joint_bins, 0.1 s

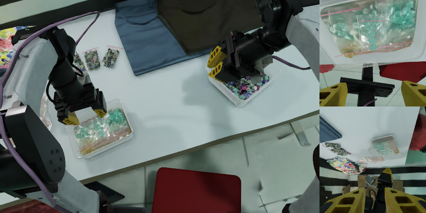R joints 11 104 96 -74 -47 100, 334 -45 230, -3 73 -68, -100 -6 -2, 22. L joints 12 100 83 -89 2 -6, 247 277 147, -27 -9 -96, 31 -95 0, 60. Camera -4 -2 745, 42 13 -90, 5 -99 -12

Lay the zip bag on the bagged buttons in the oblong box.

done
